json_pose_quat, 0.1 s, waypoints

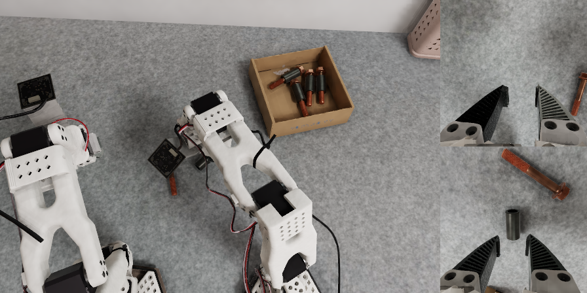R 213 12 52, 3 1 -100, 71 71 3, 27. L 173 179 116, 28 12 -95, 39 -92 0, 27. Camera -2 -6 557, 40 -2 -92, 1 -100 2
{"right": {"position": [0.213, 0.012, 0.052], "rotation": [0.012, 0.382, 0.924, 0.009], "gripper": 0.027}, "left": {"position": [0.173, 0.179, 0.116], "rotation": [0.029, -0.968, -0.199, -0.152], "gripper": 0.027}}

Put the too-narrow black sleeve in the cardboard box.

{"right": {"position": [0.211, 0.012, 0.030], "rotation": [0.012, 0.388, 0.921, 0.008], "gripper": 0.022}, "left": {"position": [0.174, 0.178, 0.116], "rotation": [0.028, -0.968, -0.196, -0.154]}}
